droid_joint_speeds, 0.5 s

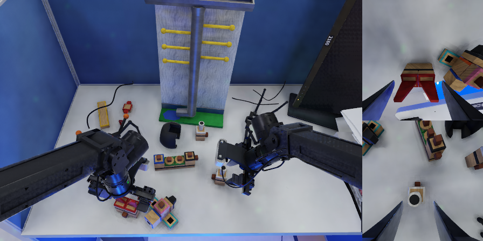R joints 10 101 65 -37 -26 -62, 347 -159 51, 13 48 -87, 97 -24 1, 57. L joints -35 102 72 -60 -2 -14, 266 134 62, 1 -1 -100, -35 -94 1, 87. Camera -2 2 703, 65 -3 -76, -3 -100 1

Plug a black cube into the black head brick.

[0.02, 0.03, -0.01, 0.05, 0.01, 0.02, 0.35, 0.00, 0.02, -0.03, 0.05, 0.00, 0.00, 0.00]
